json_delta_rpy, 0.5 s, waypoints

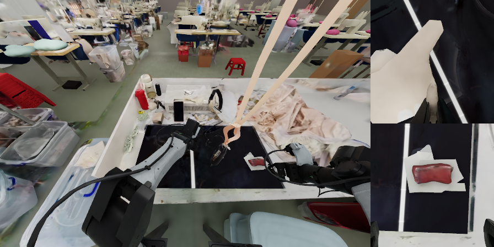R 296 -390 170, 45 2 -89, 12 -99 4, 98. L 446 -1 80, 47 -18 -87, -37 -93 -1, 8. Camera 144 22 629, 63 2 -78, 5 -100 1

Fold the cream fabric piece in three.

{"right": {"position": {"x": -0.2, "y": 0.2, "z": -0.1}, "rotation": {"roll": 0.1, "pitch": 0.0, "yaw": 0.0}, "grip": 1.00}, "left": {"position": {"x": 10.7, "y": -10.2, "z": 37.5}, "rotation": {"roll": -2.4, "pitch": -5.8, "yaw": -0.2}, "grip": 0.00}}
